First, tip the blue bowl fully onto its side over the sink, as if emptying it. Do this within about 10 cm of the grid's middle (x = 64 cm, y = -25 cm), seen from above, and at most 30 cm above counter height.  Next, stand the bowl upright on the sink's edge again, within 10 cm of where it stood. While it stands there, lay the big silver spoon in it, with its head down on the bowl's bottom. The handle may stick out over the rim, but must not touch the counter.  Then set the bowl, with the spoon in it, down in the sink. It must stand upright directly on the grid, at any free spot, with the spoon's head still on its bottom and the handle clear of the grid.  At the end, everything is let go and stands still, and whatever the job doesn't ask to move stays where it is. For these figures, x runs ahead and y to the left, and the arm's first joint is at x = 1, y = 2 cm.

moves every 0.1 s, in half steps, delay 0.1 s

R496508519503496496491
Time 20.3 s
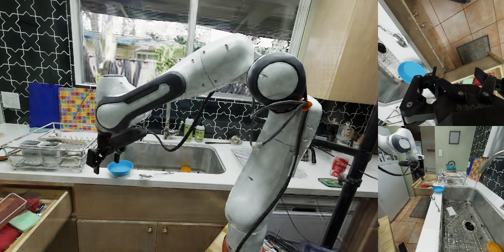C516 R432596407489599510456504410088e548498364

R490516535507494491491
R484526563512488486475
R476532584516484482482
R473530588516484482485
R471530590516484480477
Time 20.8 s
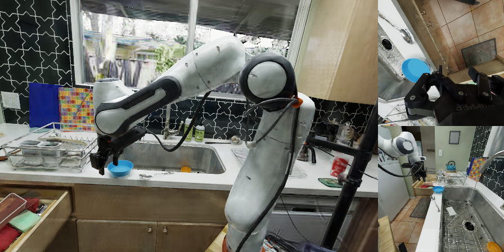C516 R431600415495598517462514408060e543498367

R472526584514486480482
R473522576512486482482
R476516566510488485489
R482510551508490487500
R485506542507492489489
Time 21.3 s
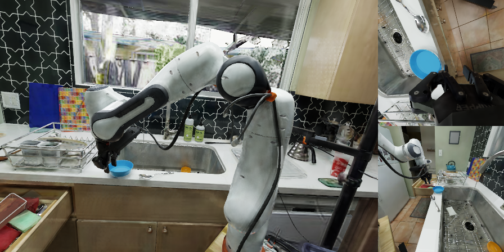C516 R428606427502597524471524407042e534501374

R489502538507492491489
R490500535507494491492
R492500535505494491500
R492500533505494493500
R492500533505494493500
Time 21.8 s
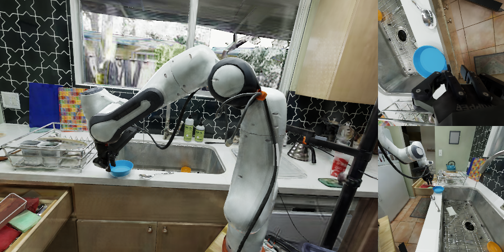C516 R426608431505596527474528407031e530502377

R492500533505494493500
R493498527505496493500
R495496523503496496500
R496494519
R498492516
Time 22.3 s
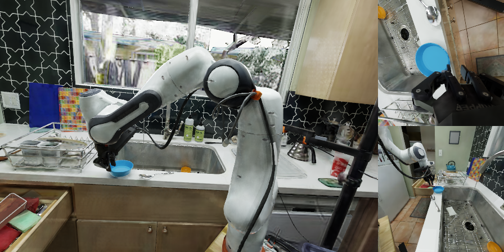C516 R426609433506595529477530407031e528503378

R498492514
R498492514
R498494512
R499498508
R499500504
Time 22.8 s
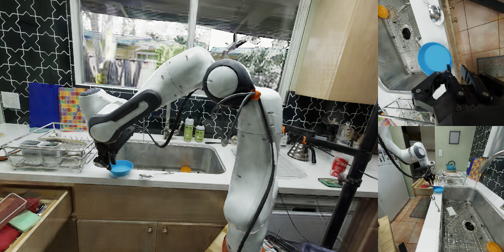C516 R425608435507595530478531408031e528503379

hold
hold
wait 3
R503520506
R503536512
R504548516
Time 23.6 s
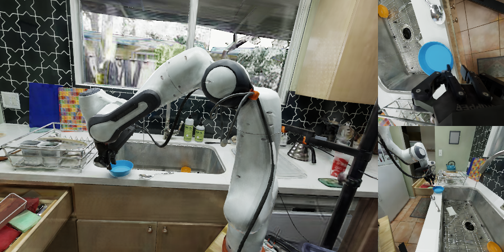C516 R426609435508595530478531407031e527504380

R502548514
R500544512
R499538510
R499530508
R501526506501502506500
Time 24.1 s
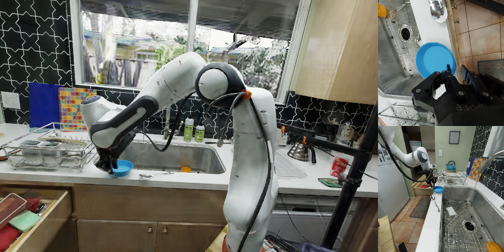C516 R426616438509595530480531407031e524505382

R501524506501504506500
R501522504501504506500
R501520504501504506500
R500520502503504506500
R500516502503504506500
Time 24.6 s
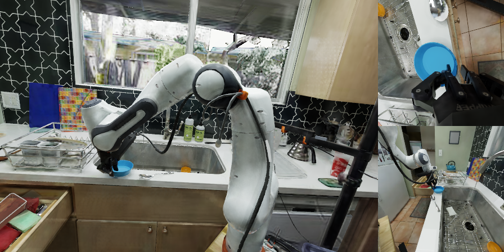C516 R426619439510595529480531407031e523506383

R500514500503504506500
R500510498501504508500
R500510498501504508500
R500508498501504508469
R500508498501504506469
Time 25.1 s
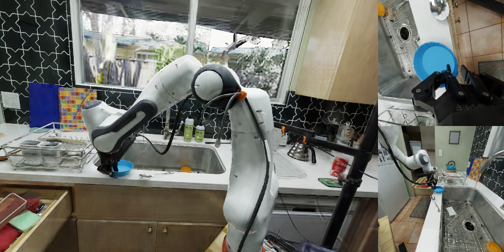C516 R426620439509595529480531407023e522506384

R502506498501504504472
R504502498501502504483
R502498498502502502492
R504498498
R504498498
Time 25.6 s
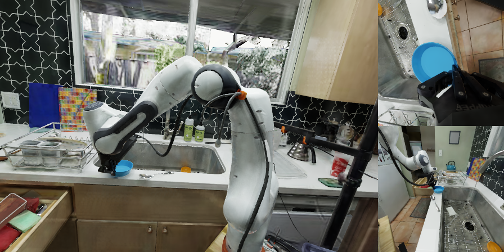C516 R426621440508595530478531408003e523506384

R504498498
R504498498
R504498498
R502498498
hold
hold
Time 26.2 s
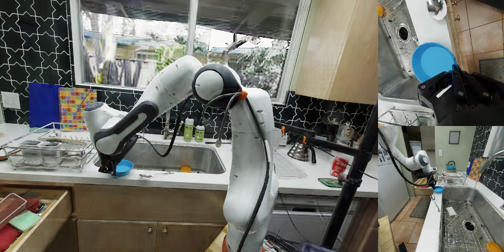C516 R426621439508595530478531408003e523506383

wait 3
R500474502
R500450502
R515414522
R529386541
R544394557
R551416568494496499497
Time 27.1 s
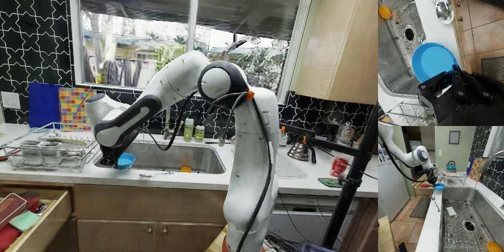C516 R429608444507594533476534409003e528504381

R553440570494496499497
R539468552492496497497
R541480549492496497497
R541484551492494497497
R548482562494494497497
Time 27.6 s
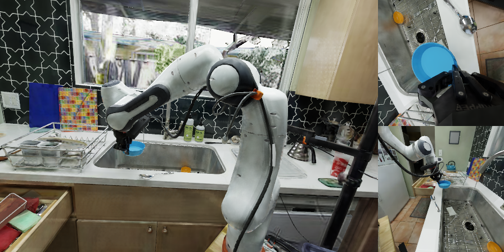C516 R438600456508594532475533409003e533502380

R539484552494494499497
R539486553494496501497
R540486557492494501497
R545486567492494503497
R533490554494494503497
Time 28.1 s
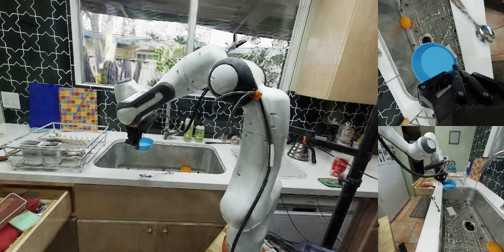C516 R447597468509594532475533409003e536501381

R534488558493494509497
R532488560492494513497
R539486570490492517497
R533488556492492515497
R537486556489492524497
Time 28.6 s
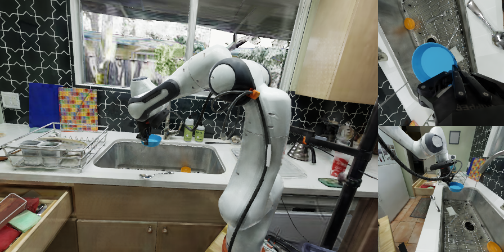C516 R456595480504596529473529408003e538501382

R537484556486492532497
R532484548486494532497
R537482550487494538497
R532480546485494544497
R527480541484492548497
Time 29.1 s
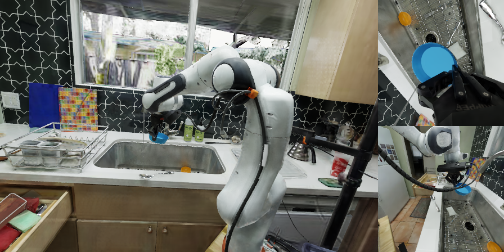C516 R463593489483597519469513406003e542500383

R527478541484492550497
R523478535484494552497
R518478532486494552497
R515478524484494552497
R510478519484492552497
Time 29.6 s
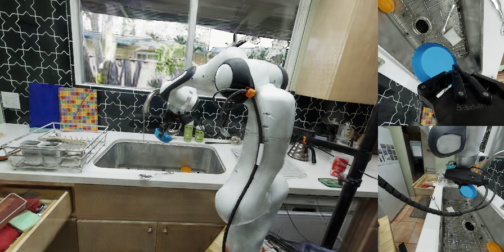C516 R469589496453588509467492406003e545500385

R508478519484492552497
R505480522485492554497
R503482524485494554497
R501482526485494554497
R500482528487494554497
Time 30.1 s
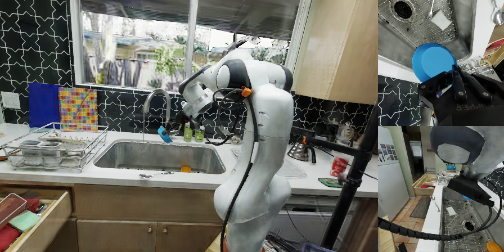C516 R472586496427568498473469409003e547501388

R498478529487494556497
R496476531489494556497
R496476533489496556497
R498476534489496556497
R498476534489498558497
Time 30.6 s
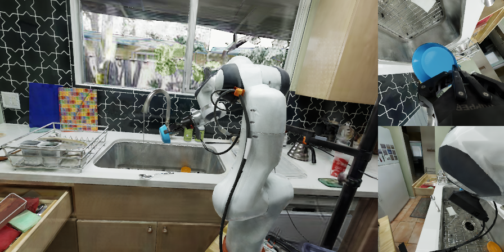C516 R474583496409540491486451414003e548503396

R501476536489498558497
R503478536489498558497
R505480536492498551497
R505482536496500545497
R500484534502500532497
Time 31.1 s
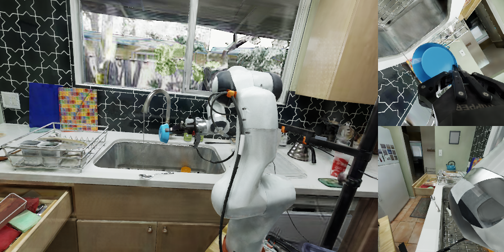C516 R475580497401510488503438421003e548507404

R498484531505500522497
R495484527508500513497
R495482525509500511497
R495484525509500509497
R495486525509500509497
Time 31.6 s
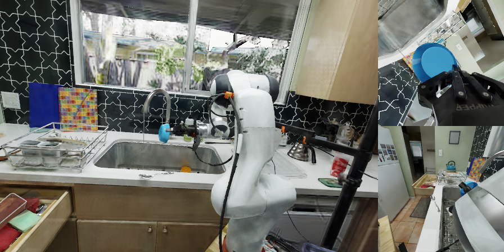C516 R475579498401504488507438422003e547509408

R497492521507500507497
R498498516505500505497
R499502508
R501502504
hold
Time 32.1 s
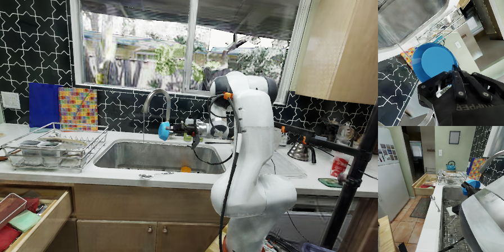C516 R475579501401501489509441420003e548511410

hold
R499496496
R499498496
R499498496
R499498496
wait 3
R499500496503500492497
R497504494506500485497
R493510495510500470497
R491516493517500456497
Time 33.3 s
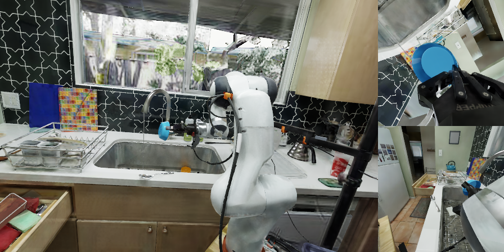C516 R475579501401504488507442419003e547510409

R489516491519500447497
R489514491519502445497
R491512493519502443497
R495516493517504445497
R497518492517504445497
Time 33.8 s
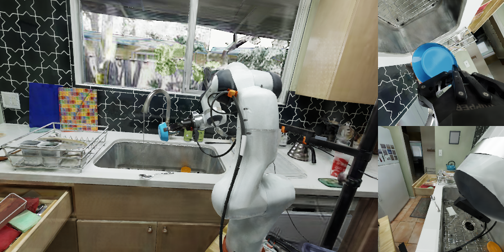C516 R472582501407537490491454411003e546505400

R497520490517504445497
R497522488517504445497
R496522486517504445497
R496520484519504447497
R496520484519506447497
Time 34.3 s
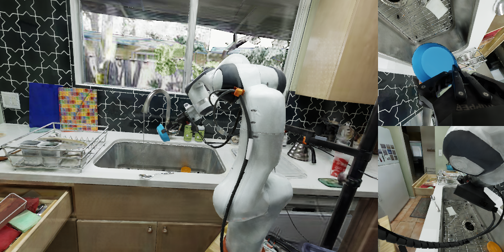C516 R469585499425566496479471407003e545502392

R494520483519506447497
R494518483521506447497
R492518481522506449497
R489518479522504449497
R487518475522504451497
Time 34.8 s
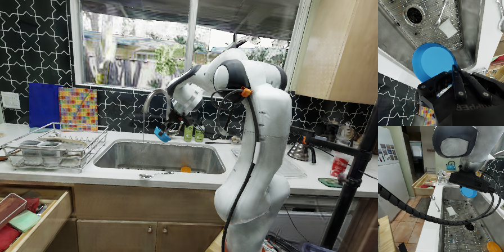C516 R467589496451587506473491404003e544501386

R485518474522506451497
R478518469524506451497
R473518465524506453497
R464518452524504453497
R459518445524504455497
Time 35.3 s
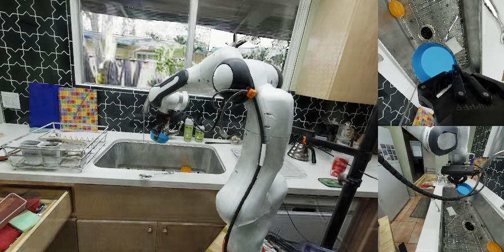C516 R462593489482597518473513404003e542500383

R453520435519504461497
R453520431516504468497
R453520433513504472497
R453520435511504478497
R449520436508504485497
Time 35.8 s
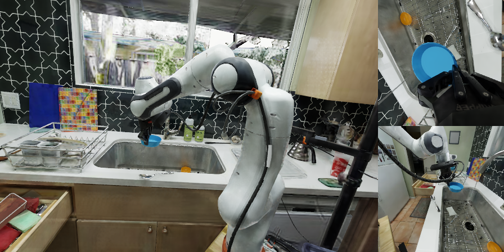C516 R452596474503596527478527406003e538500381

R448520436507504489497
R460514459505504493497
R460514459503504496497
R458516455503504496497
R451518444504504498497
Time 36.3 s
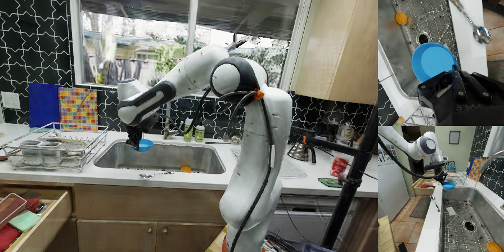C516 R444599462506596529479529407003e536501379

R458516455504504498497
R458520453
R455524451
R451530444
R460526457
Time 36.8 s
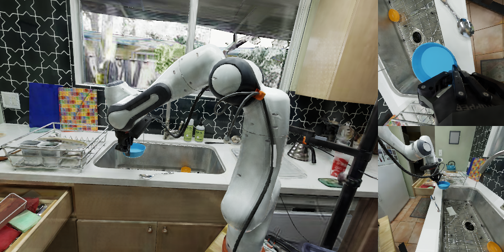C516 R436602450506596529479529407003e533501379

R460534457
R460542459
R458548459
R461544467
R467546480
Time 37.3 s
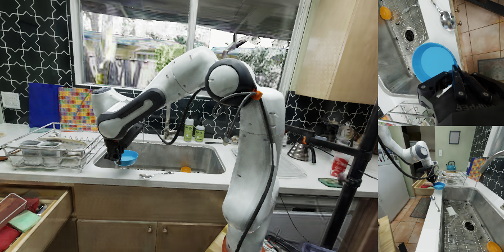C516 R430610439508596528479529407003e529503379

R471546494
R474544501
R476542503
R478536503
R482530502
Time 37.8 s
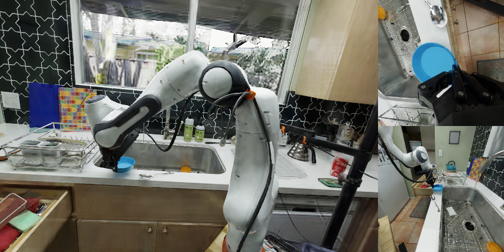C516 R428616437509596528478529407003e526504381

R484526504
R484526504
R487526506
R489526505
R489520505
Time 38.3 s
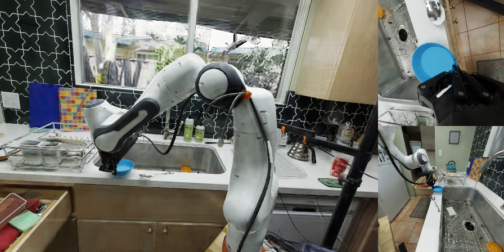C516 R428620437509596528478529407003e524505382

R491516505
R491510505
R491508505
R491508505
R491508505
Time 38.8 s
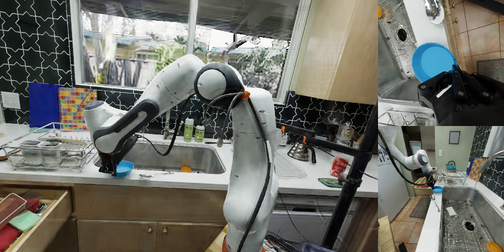C516 R427620437508595529478530407003e524506382

R492508503
R496508502
R498504502
hold
hold
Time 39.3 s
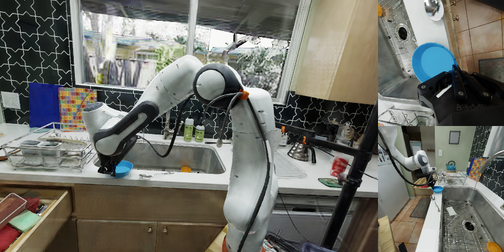C516 R426621438507595530478531408003e523506383

hold
hold
R502502500500500500529
R502502500500500500529
R502502500500500500526
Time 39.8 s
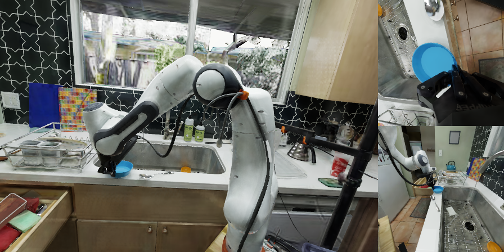C516 R426621438507595530478531408015e523506383

R500500500500500500517
R498496500500500500508
R498494500
R498494500
R498494500
R498494500
R498494500
R498496500
hold
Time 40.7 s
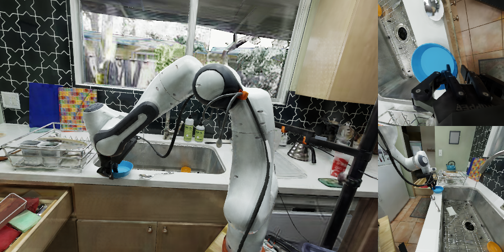C516 R426621438507595530478531408032e523506383

R499478492
R498458486
R518428482496490499500
R540404479492482497500
R571414489485470494500
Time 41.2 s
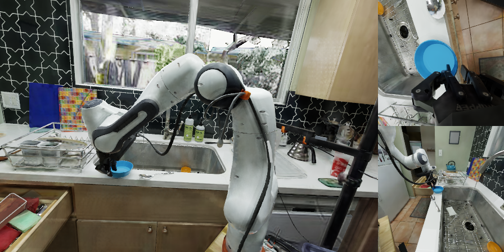C516 R426612437505595530481530406032e527504380

R597434500481462494500
R589466503483468494500
R596490510483466494500
R596502512481462496500
R577508506484468498500
